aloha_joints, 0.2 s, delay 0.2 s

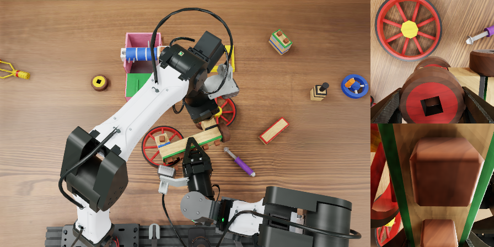R joints 77 99 20 63 65 -73, 223 9 133, 98 16 -12, 12 0 99, 31. L joints -37 114 102 -70 12 30, 310 -25 155, -1 -25 -97, -92 -37 11, 51. Camera 20 23 905, 32 0 -95, -2 -100 -1
[-0.654, 1.988, 1.773, -1.214, 0.215, 0.518, 0.56, 1.340, 1.736, 0.352, 1.093, 1.142, -1.279, 0.34]

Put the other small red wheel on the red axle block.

[-0.658, 2.019, 1.761, -1.218, 0.199, 0.511, 0.11, 1.336, 1.718, 0.370, 1.093, 1.177, -1.300, 0.00]
